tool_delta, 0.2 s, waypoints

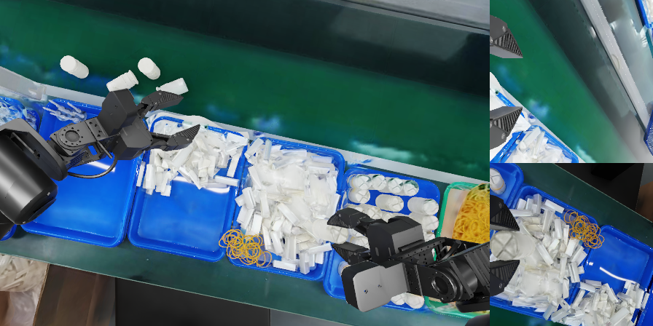R 183 639 -110, -31 95 -2, -21 -5 98, 38. L -114 714 126, 63 69 37, 52 -2 -85, 64. Camera 920, 1 100 3, 100 -1 0

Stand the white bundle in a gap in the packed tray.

R489479500501495497488 L492463501505498495501
